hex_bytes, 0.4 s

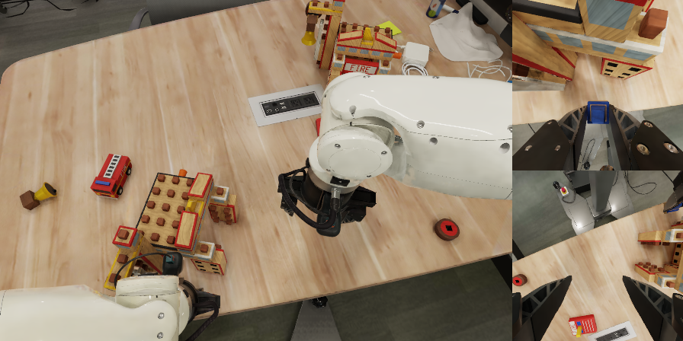R 110 524 228, 1 100 -1, -98 1 18, 78. L -138 669 105, 0 97 26, 100 0 3, 31. Camera 744, 0 86 51, 100 0 0

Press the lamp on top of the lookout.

6A93F89DD7EB7FE7A21C093780639976A811A34FFF
